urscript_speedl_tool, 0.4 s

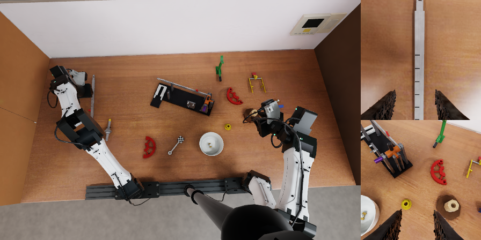R 315 728 257, -35 67 66, 88 0 47, 31. L -483 895 444, -4 93 35, 99 0 12, 39. Camera 949, 0 95 31, 100 0 0

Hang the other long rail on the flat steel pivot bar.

speedl(in_tool([0.000, -0.004, 0.000, 0.02, 0.00, 0.01]), a=5) # right
rq_move(161) # right
speedl(in_tool([0.000, 0.000, 0.001, 0.00, 0.00, 0.00]), a=5) # left
rq_move(139) # left
